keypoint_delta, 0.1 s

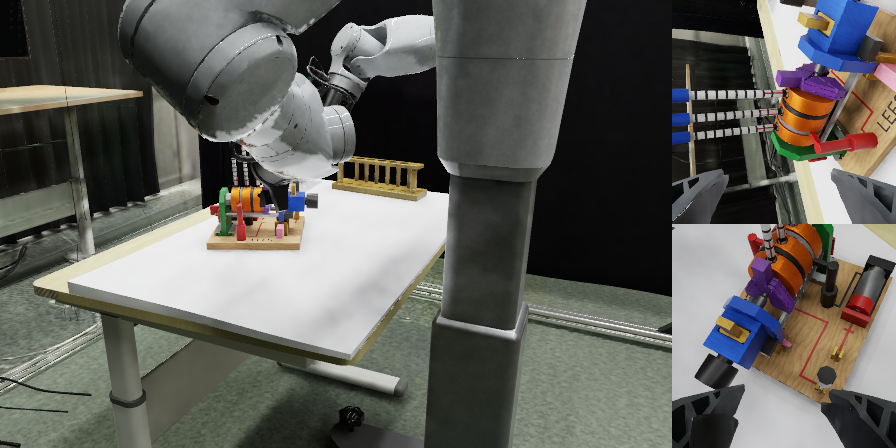R -49 256 1117, -41 85 -34, -45 14 88, 50. L -141 239 951, -42 41 81, 23 91 -35, 59. Camera 389, 0 32 95, 100 0 0

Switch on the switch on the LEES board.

R493505504516506499510509506 L500500500501504499499496502
